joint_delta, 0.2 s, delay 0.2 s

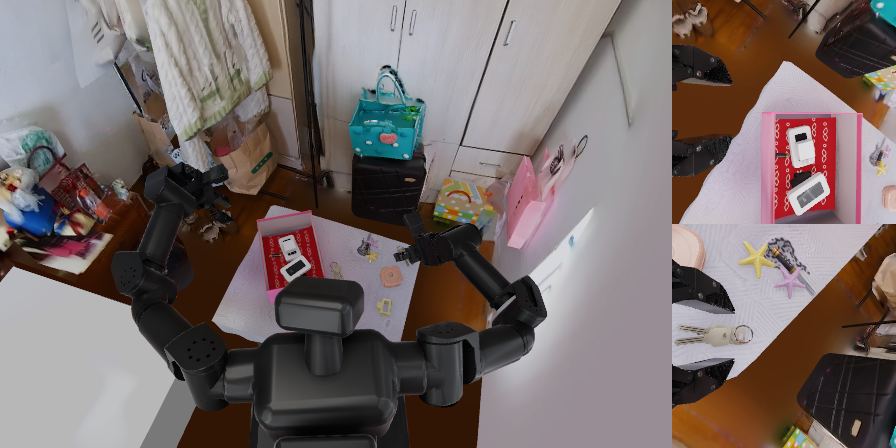R joints -41 -58 46 -99 -78 59 -16, 498 -285 19, 43 18 -89, 39 -92 0, 25. L joints -71 45 -57 -61 3 22 -86, 587 316 170, 8 -42 -90, -98 -19 0, 25. Camera -184 -10 1304, 53 -2 -84, -3 -100 1

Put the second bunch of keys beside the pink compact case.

R500501500501500499500514 L500500500500500500500501
